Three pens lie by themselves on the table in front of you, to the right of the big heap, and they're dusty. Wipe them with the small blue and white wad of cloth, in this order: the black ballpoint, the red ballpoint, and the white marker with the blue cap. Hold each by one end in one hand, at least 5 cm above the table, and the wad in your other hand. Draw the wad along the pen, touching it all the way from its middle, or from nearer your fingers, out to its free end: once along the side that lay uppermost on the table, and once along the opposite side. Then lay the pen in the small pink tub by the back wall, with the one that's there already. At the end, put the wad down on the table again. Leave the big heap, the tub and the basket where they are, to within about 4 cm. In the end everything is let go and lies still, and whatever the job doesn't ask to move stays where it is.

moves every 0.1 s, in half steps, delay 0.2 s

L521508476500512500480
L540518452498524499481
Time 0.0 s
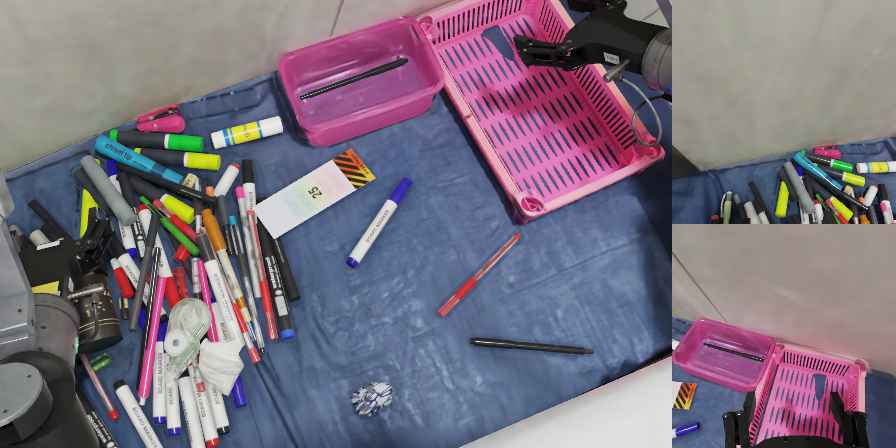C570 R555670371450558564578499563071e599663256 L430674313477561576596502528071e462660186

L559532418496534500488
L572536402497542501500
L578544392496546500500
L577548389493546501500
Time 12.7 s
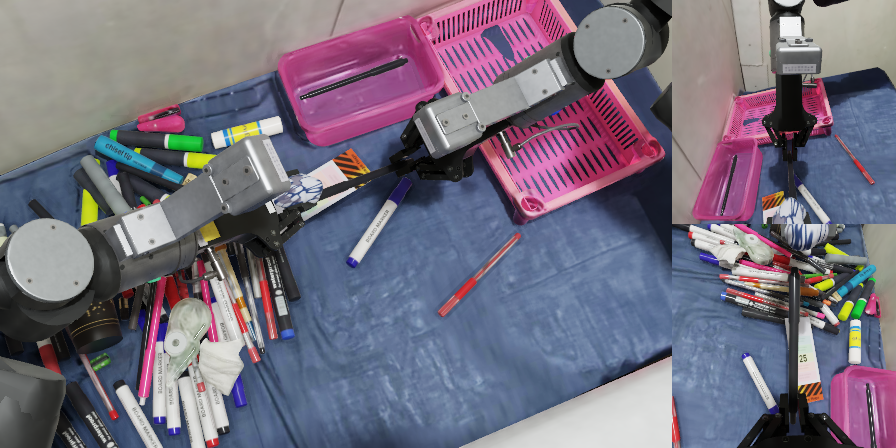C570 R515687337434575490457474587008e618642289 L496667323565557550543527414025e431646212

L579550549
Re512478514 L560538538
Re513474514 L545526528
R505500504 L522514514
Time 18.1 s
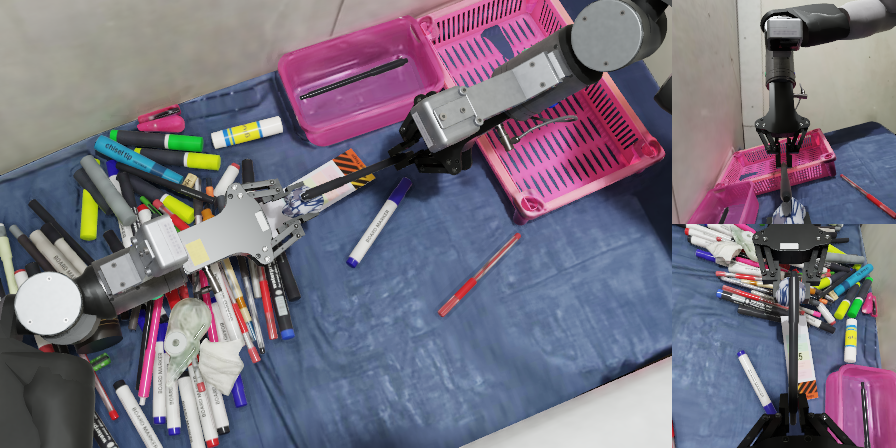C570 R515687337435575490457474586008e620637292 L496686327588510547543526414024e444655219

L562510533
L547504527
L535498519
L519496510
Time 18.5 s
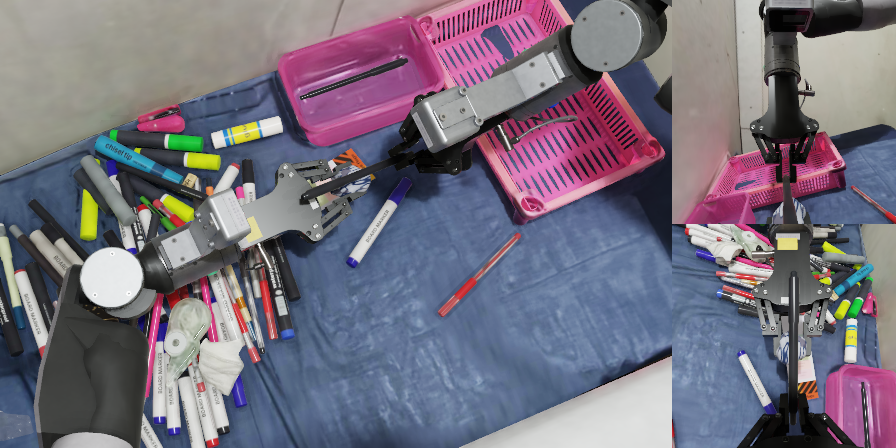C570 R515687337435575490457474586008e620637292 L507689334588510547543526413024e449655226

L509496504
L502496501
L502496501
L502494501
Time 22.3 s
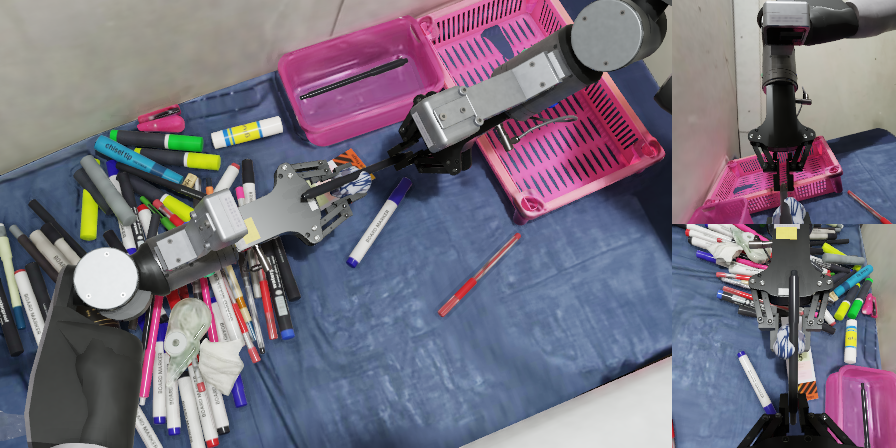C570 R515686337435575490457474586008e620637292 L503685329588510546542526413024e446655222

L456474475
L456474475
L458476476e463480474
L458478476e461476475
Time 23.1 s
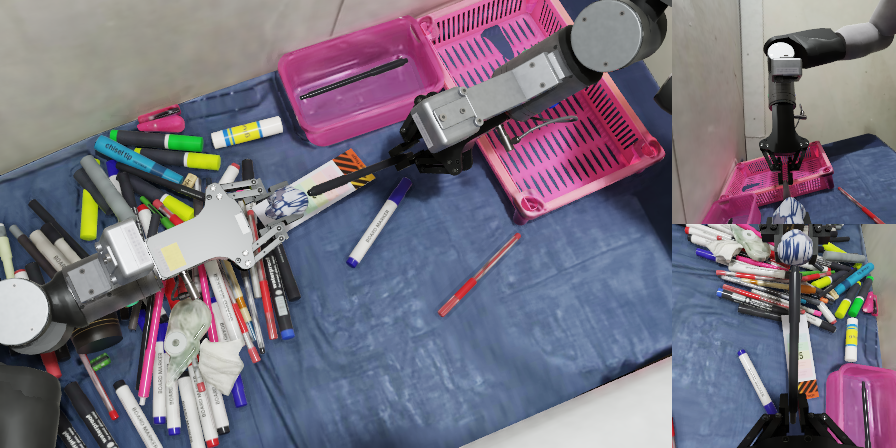C570 R515687337435575490457474586008e620637292 L487675319588509546543526413024e434649211

L498502499
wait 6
R503504529508504492493 L494498499496498505490
R507510560513510484493 L491496496493496512490
R507514592521516476493 L487492495491494520490
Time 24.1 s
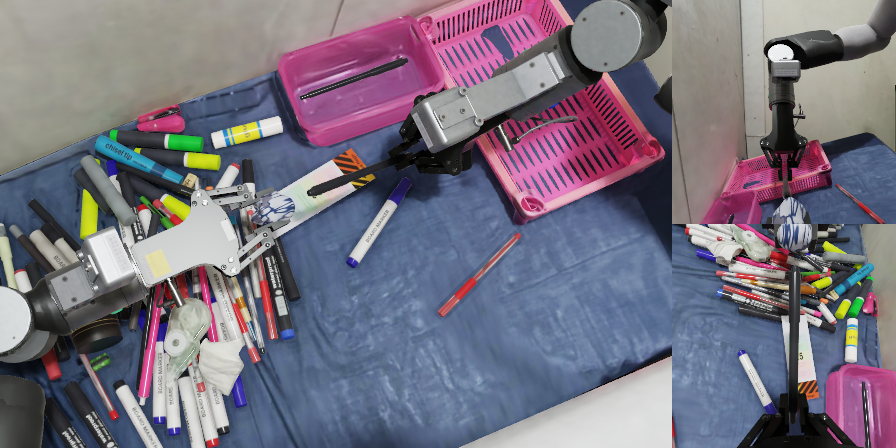C570 R516687339437577493457473586008e619637294 L485675318588511547543525413024e432647209

R508516610526520470493 L488490493490494524490
R505514615527522468493e449482552 L486486492490494524490
R505516615527522468493e441480551 L486486492489494526490
R502536607518516477493 L486486492489492526490
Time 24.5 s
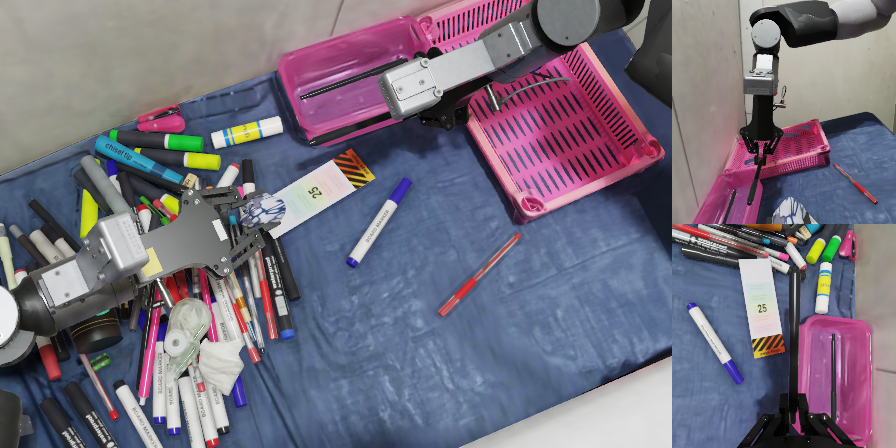C570 R519692360455588515464467587008e611636300 L482673317582529549543525413024e427643204

R494556595509510489493 L488482493490492524490
R498582566503506493493 L488486493490494524490
R494592541 L487486495491496522490
R493580521 L491488496493496517490
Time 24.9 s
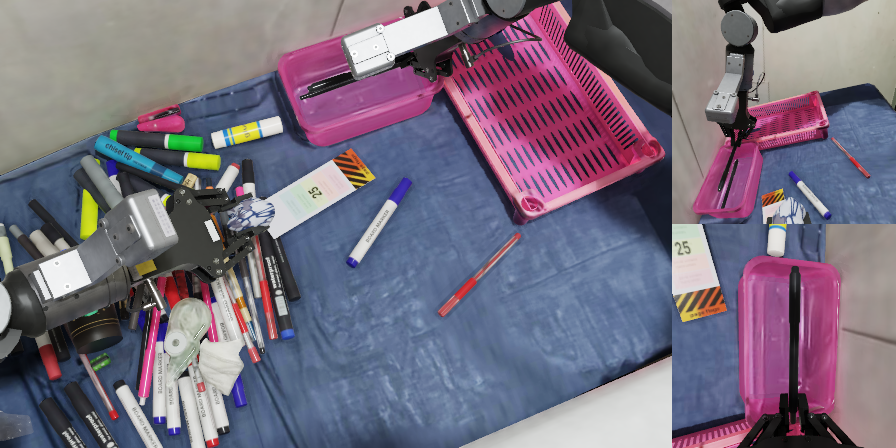C570 R519702380467590528467462586008e600635307 L479672315573547550543525413024e423637201

R496558514 L494492498495498513490
R497532507 L498496499498498506490
R499520502
R500508500
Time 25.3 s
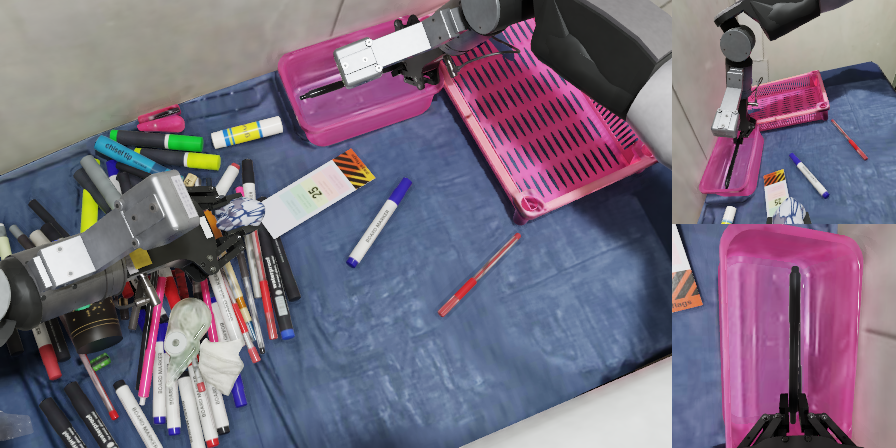C570 R518715384468591527467463587008e592638307 L477670315567555550543526413024e421634201

R501504498
hold
hold
R500502500500498500517
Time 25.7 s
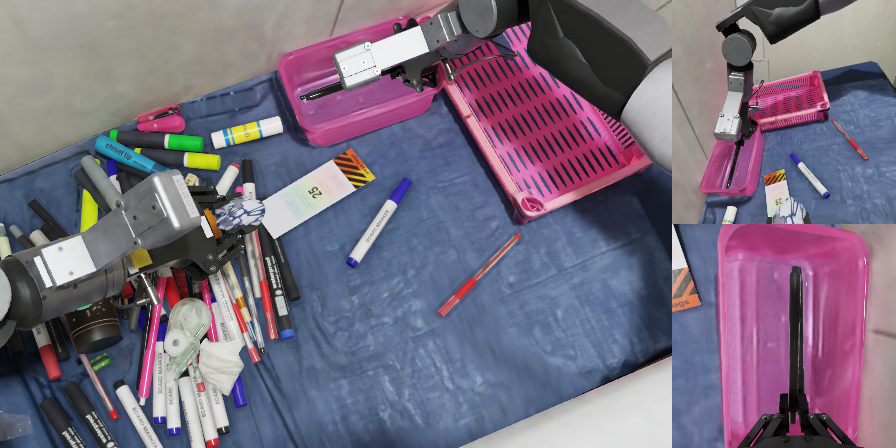C570 R518715384468591527467463587008e591638307 L477670315567555550543526414024e420634201

R500502500500498500517
R502502501500500500513
hold
hold
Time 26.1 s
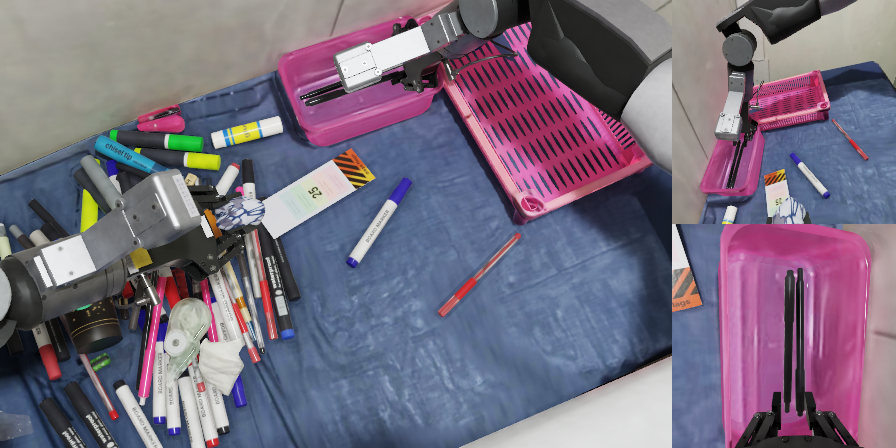C570 R518716384467591527466462586023e591638307 L477670315567555550543526414024e420634201

hold
hold
R505472489
R507444479
R514414462496494498500
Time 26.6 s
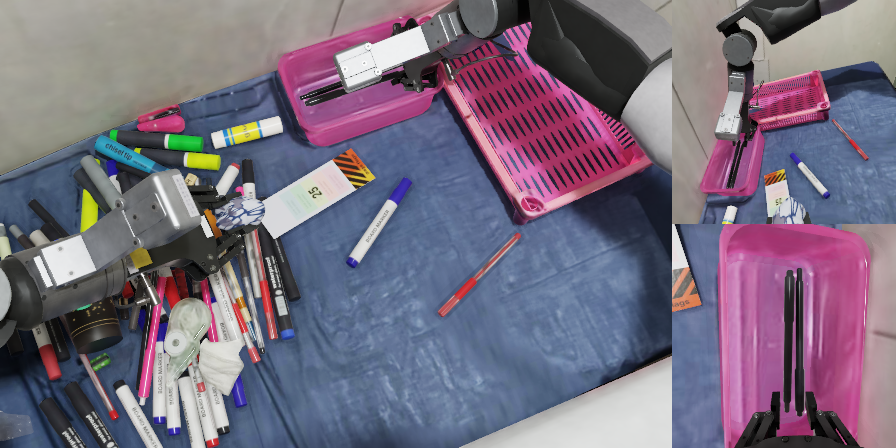C570 R518714382468591526467463587023e594637307 L477670315567555550543526414024e420634201

R523402445492490499500
R539432423490484498500
R554470403487480495500
R564500390483480493500
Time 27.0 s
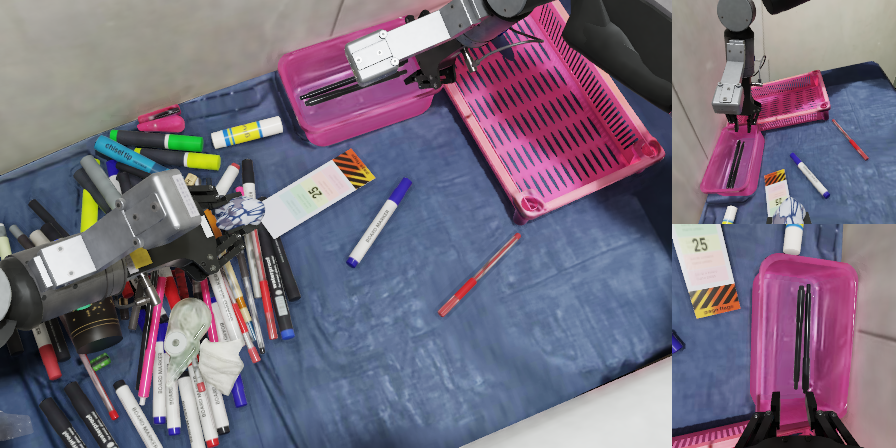C570 R522697371466592519460468586023e605633305 L477670315567555550543526414024e420634201

R564506390483480493500
R567510389484480491500e571458476
R565510388484480491500e567452476
R567518394485480489500
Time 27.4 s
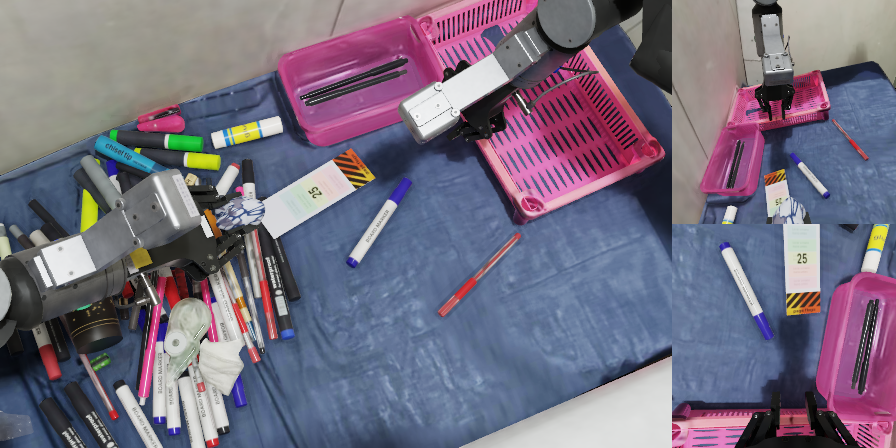C570 R534698348469595502447480582023e619628300 L477670315567555550543526414024e420634201

R563526392485480489500
R548556412485482489500
R537580433485484489500
R522574457489488491500
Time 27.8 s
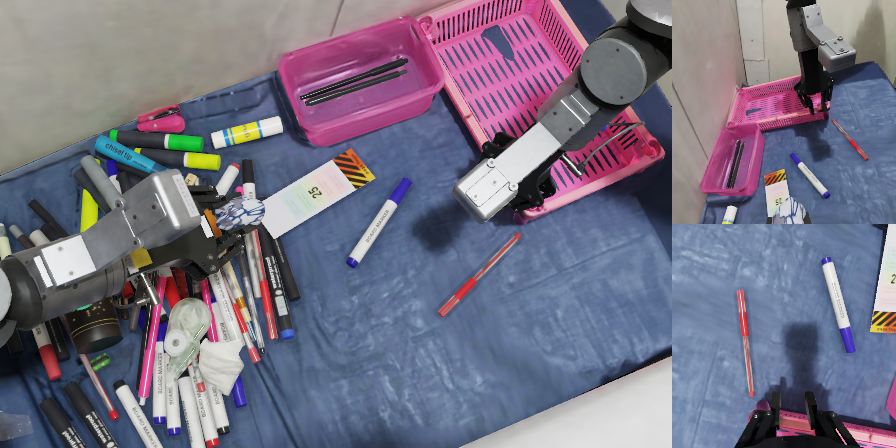C570 R546703328476596489434492575023e628623296 L477670315567555550543526414024e420634201

R514558473492492494500e487506510
R503530488496496498500e491498511
R503508499
hold
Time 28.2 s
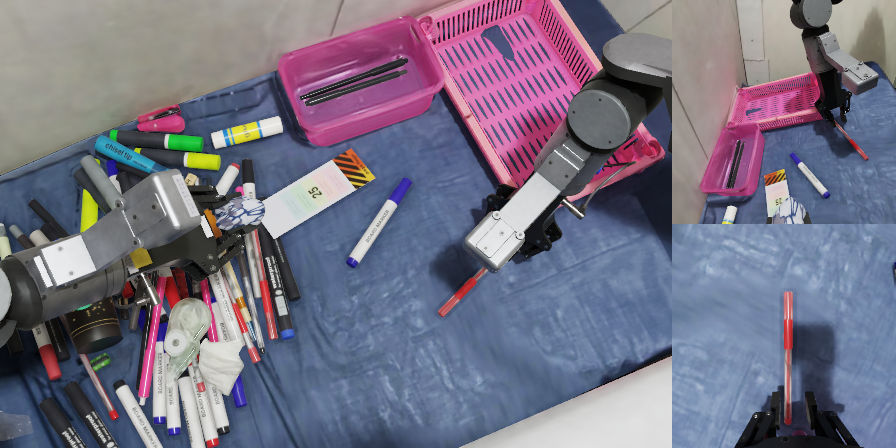C570 R549716321481596482430500571023e627624296 L477670315567555550543526414024e420634201

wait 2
R500504500
R500510500
R501512498
R502512496498498499500
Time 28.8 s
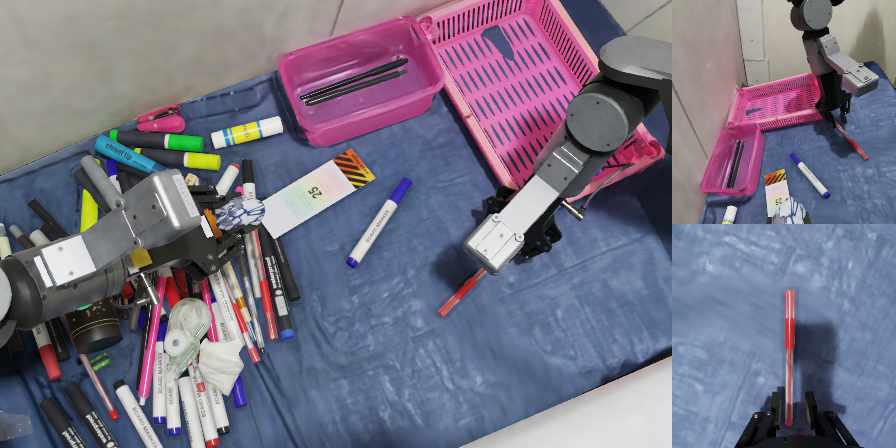C570 R549716322481597482430499571023e627624296 L477670315567555550543526414024e420634201

R499514497e493496510
R499512497e495492511
R502510501
R501512503
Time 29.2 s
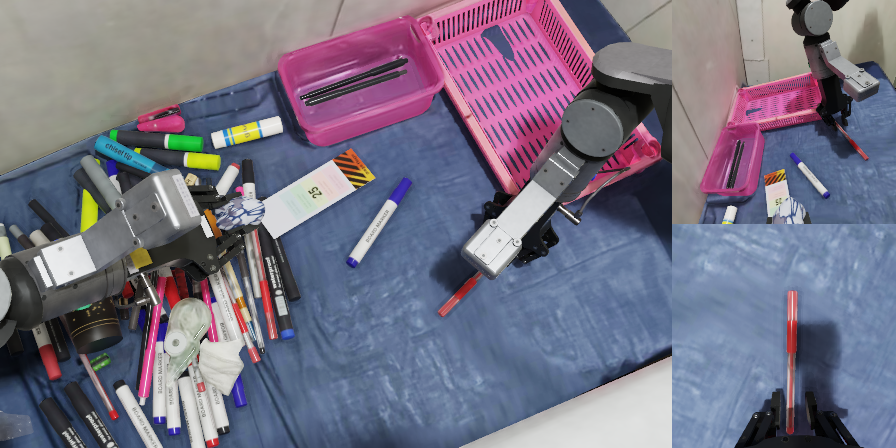C570 R549719321481596481429500570023e626624297 L477670315567555550543526414024e420634201

R502510501
R499510497
R501512498
R501510498
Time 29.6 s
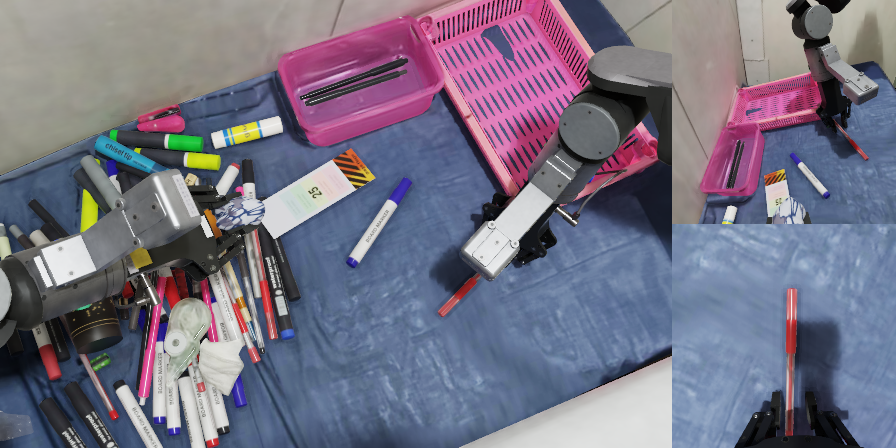C570 R549720322481597482429500570023e625624298 L477670315567555550543526414024e420634201

R501508498e497492507
R501508498e496492509
R500500500
hold
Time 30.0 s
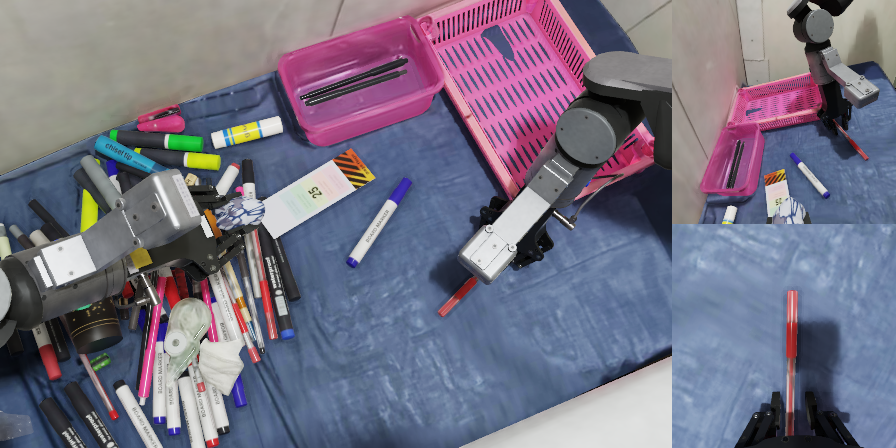C570 R548722321481596481429500570023e625624298 L477670315567555550543526414024e420634201

hold
hold
R500500500500500500476
R500500500500500500476
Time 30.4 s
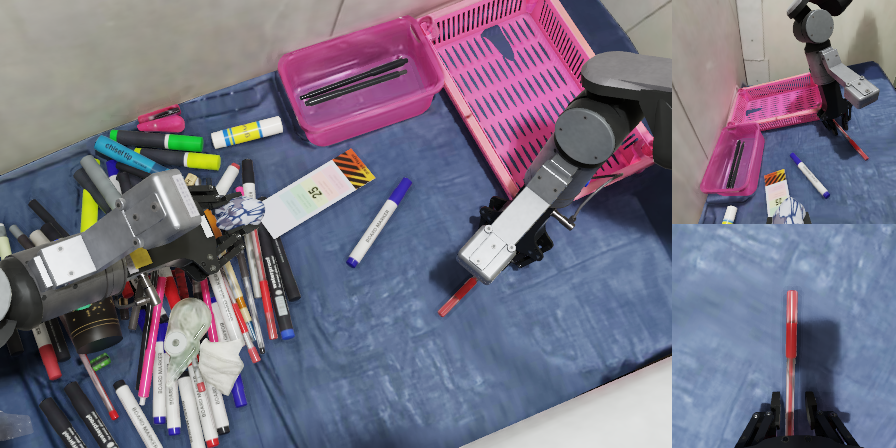C570 R548722321481596481429500570023e625624299 L477670315567555550543526414024e420634201

R500500500500500500488
R500500500500500500493
R500500500500500500493
R500500500500500500493
